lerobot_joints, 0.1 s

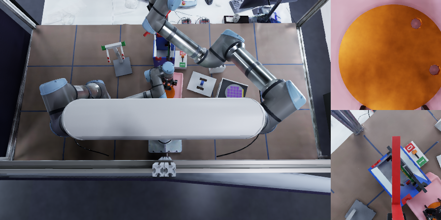R joints 58 3 61 -126 126 84, 648 33 535, -1 0 -100, -68 -73 1, 14. L joints -25 -145 -86 -82 -108 124, 392 -30 108, 0 0 -100, 25 97 0, 74. Camera -141 -15 1607, 21 1 -98, -1 -100 -1
{"right_j1.pos": 58.1, "right_j2.pos": 2.7, "right_j3.pos": 60.9, "right_j4.pos": -126.4, "right_j5.pos": 125.7, "right_j6.pos": 83.8, "right_grip.pos": 16, "left_j1.pos": -25.4, "left_j2.pos": -144.6, "left_j3.pos": -86.5, "left_j4.pos": -82.0, "left_j5.pos": -107.6, "left_j6.pos": 123.7, "left_grip.pos": 84}

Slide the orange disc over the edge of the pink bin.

{"right_j1.pos": 58.1, "right_j2.pos": 2.7, "right_j3.pos": 60.9, "right_j4.pos": -126.4, "right_j5.pos": 125.7, "right_j6.pos": 83.8, "right_grip.pos": 0, "left_j1.pos": -24.2, "left_j2.pos": -144.2, "left_j3.pos": -87.9, "left_j4.pos": -81.2, "left_j5.pos": -106.8, "left_j6.pos": 127.3, "left_grip.pos": 84}
